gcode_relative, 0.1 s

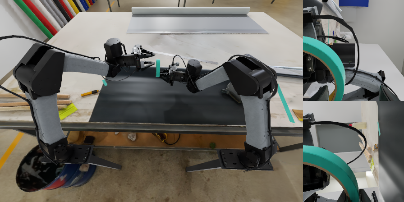R 415 -20 117, 15 99 -1, -6 0 -100, 11. L 418 19 215, 14 -99 -2, 2 -1 100, 48. Camera -75 4 557, 56 3 -83, 3 -100 -1

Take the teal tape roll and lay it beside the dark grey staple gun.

T1 G91 G1 X-1.4 Y-26.1 Z-2.1 A-2.2 B0.3 C-0.4 S0.0
T2 G91 G1 X-0.7 Y20.7 Z1.0 A1.0 B-3.1 C-0.8 S47.8
